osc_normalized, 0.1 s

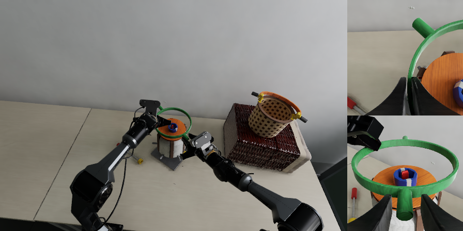R 356 -15 286, 77 59 -25, 61 -79 0, 30. L 442 141 292, 71 -1 -71, -2 -100 0, 5. Camera -111 36 962, 66 2 -75, 6 -100 3

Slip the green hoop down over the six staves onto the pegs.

[0.000, 0.000, 0.000, 0.000, 0.000, 0.000, 0.50, 0.000, 0.000, 0.000, 0.000, 0.000, 0.000, 1.00]
